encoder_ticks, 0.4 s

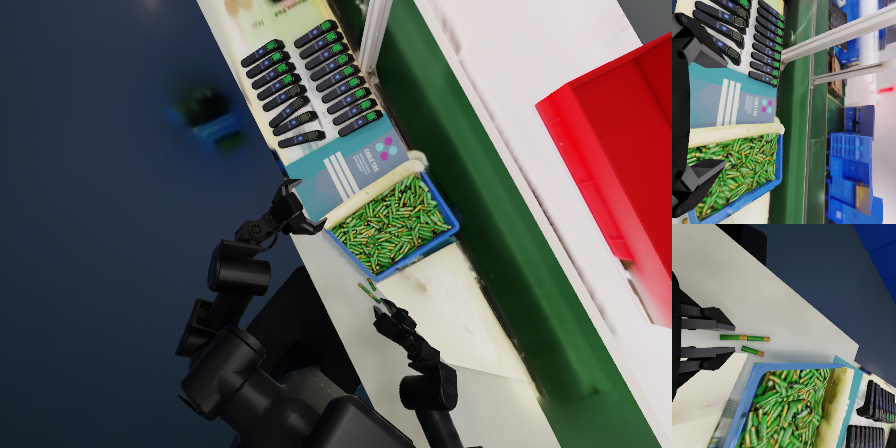R joints -4 -39 54 -129 16 49 45, 248 -6 59, 9 58 -81, 99 1 11, 22. L joints 23 9 24 -152 -14 69 -51, 359 330 237, 79 -21 -57, -27 -96 -2, 107. Camera 305 219 1215, 4 3 -100, 64 -77 0
1998,1599,2663,581,2232,2605,2557,22,2309,2155,2324,314,1888,2836,1471,107

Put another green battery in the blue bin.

2004,1596,2661,581,2231,2599,2551,22,2309,2155,2324,314,1888,2836,1471,107
